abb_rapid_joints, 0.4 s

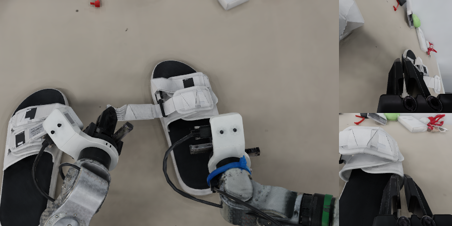R joints -58 -45 80 -8 78 -8 -62, 369 -80 34, 92 2 -38, 5 -100 7, 9. L joints -28 28 -18 -12 -90 8 47, 387 105 72, 90 -17 -40, 20 -66 72, 2. Camera 83 28 661, 45 -4 -89, -8 -100 0
T_ROB_R: MoveAbsJ [-57.6,-45.2,80.0,-8.1,78.3,-7.9,-61.6], vmax, fine, tool0;
T_ROB_R: g_MoveTo 8.7;
T_ROB_L: MoveAbsJ [-28.0,28.3,-17.8,-12.3,-90.3,8.2,46.6], vmax, fine, tool0;
T_ROB_L: g_MoveTo 1.8;

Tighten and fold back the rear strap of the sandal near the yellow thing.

T_ROB_R: MoveAbsJ [-54.9,-45.0,79.5,-11.0,77.1,-9.7,-71.3], vmax, fine, tool0;
T_ROB_R: g_MoveTo 0.0;
T_ROB_L: MoveAbsJ [-28.4,27.0,-18.5,-10.5,-89.7,8.0,44.5], vmax, fine, tool0;
T_ROB_L: g_MoveTo 0.0;
